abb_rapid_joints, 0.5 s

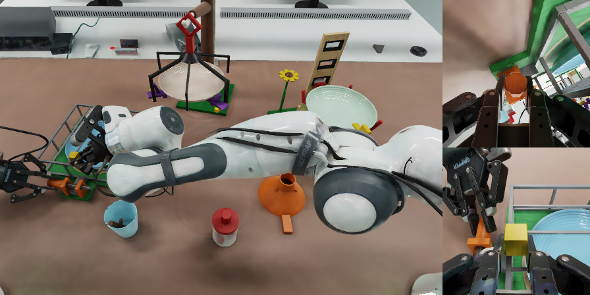R joints 60 76 19 -46 19 175 -41, 359 368 96, 14 81 -58, 99 -17 0, 22. L joints 3 11 13 -159 -78 121 22, 315 440 45, 13 -81 -57, 89 -15 42, 22. Camera -134 6 728, 65 -4 -76, -2 -100 3
T_ROB_R: MoveAbsJ [59.8,76.2,18.5,-46.1,18.7,174.8,-41.4], vmax, fine, tool0;
T_ROB_R: g_MoveTo 22.5;
T_ROB_L: MoveAbsJ [2.6,11.2,13.4,-158.9,-77.9,120.8,21.5], vmax, fine, tool0;
T_ROB_L: g_MoveTo 22.1;

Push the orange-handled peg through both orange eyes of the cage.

T_ROB_R: MoveAbsJ [60.2,76.6,18.0,-46.1,18.7,175.1,-41.0], vmax, fine, tool0;
T_ROB_R: g_MoveTo 0.0;
T_ROB_L: MoveAbsJ [2.1,11.9,13.8,-158.7,-77.6,119.5,21.3], vmax, fine, tool0;
T_ROB_L: g_MoveTo 36.3;
